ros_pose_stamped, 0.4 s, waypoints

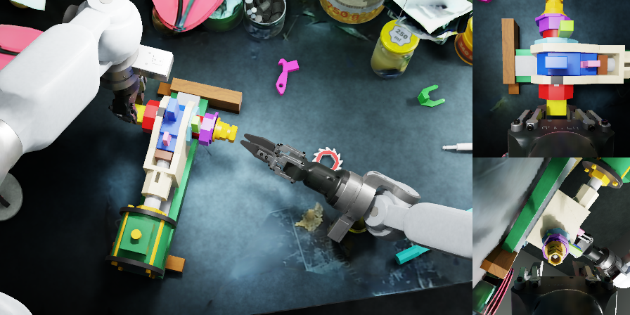R 481 -82 116, 63 76 14, -49 25 84, 51. L 577 102 127, -3 -1 -100, -89 45 2, 33. Camera 91 33 1278, 30 -7 -95, -23 -97 0
right_pose: {position: {x: 0.4808, y: -0.0817, z: 0.1164}, orientation: {x: 0.040, y: 0.656, z: 0.610, w: 0.443}}
right_gripper: {position: 0.0513}
left_pose: {position: {x: 0.5769, y: 0.1024, z: 0.1268}, orientation: {x: 0.524, y: -0.852, z: -0.001, w: 0.014}}
left_gripper: {position: 0.0325}

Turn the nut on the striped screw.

right_pose: {position: {x: 0.5010, y: -0.0588, z: 0.1204}, orientation: {x: 0.033, y: 0.656, z: 0.606, w: 0.448}}
right_gripper: {position: 0.0515}
left_pose: {position: {x: 0.5770, y: 0.1025, z: 0.1268}, orientation: {x: 0.524, y: -0.852, z: -0.002, w: 0.014}}
left_gripper: {position: 0.0000}
